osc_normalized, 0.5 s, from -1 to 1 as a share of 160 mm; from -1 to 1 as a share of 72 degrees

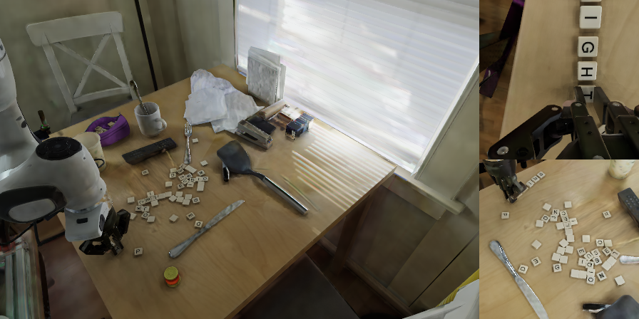R 266 144 17, 0 0 -100, 89 46 0, 17. Camera 352 -373 732, 33 63 -70, 88 -48 -1

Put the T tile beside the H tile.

[0.004, -0.001, 0.002, 0.000, 0.000, 0.000, 0.92]
